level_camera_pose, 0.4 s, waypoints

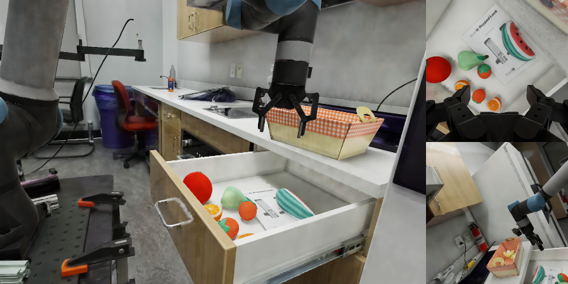R 165 121 545, -6 100 -6, 93 3 -36, 78. Camera 388, 1 27 96, 100 -5 0
R541530386494600494593503464078

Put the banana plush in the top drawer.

R567504410504600491562491422079
